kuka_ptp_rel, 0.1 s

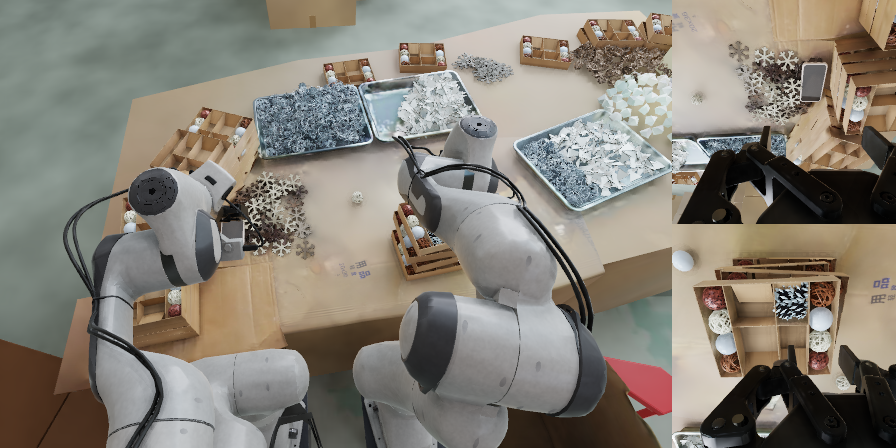R joints -2 -23 -17 -147 -5 132 -24, 416 -298 259, 13 2 -99, -15 99 0, 47. L joints 3 -62 7 -161 3 126 5, 347 230 387, 45 1 -89, -2 100 0, 88. Camera -158 -11 1125, 54 -2 -84, -7 -100 -2

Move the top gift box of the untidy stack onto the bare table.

R: PTP_REL {A1 0.11, A2 1.90, A3 -0.23, A4 1.20, A5 0.12, A6 -0.28, A7 -0.53}
R: GRIP(39.9)
